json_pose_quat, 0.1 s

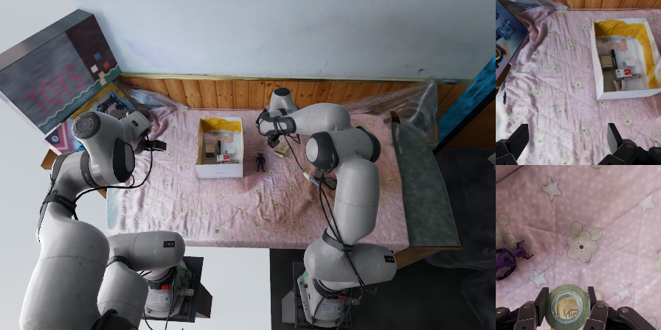R 670 -121 58, 0 0 -100, 90 -44 0, 48. L 351 356 398, 47 -3 -88, 0 -100 4, 89. Camera -194 -16 1157, 55 2 -84, 5 -100 1
{"right": {"position": [0.670, -0.121, 0.058], "rotation": [0.001, -0.847, -0.531, -0.003], "gripper": 0.048}, "left": {"position": [0.351, 0.356, 0.398], "rotation": [0.018, 0.970, 0.006, 0.243], "gripper": 0.089}}

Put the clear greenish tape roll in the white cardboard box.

{"right": {"position": [0.667, -0.122, 0.064], "rotation": [0.001, -0.847, -0.531, 0.000], "gripper": 0.008}}
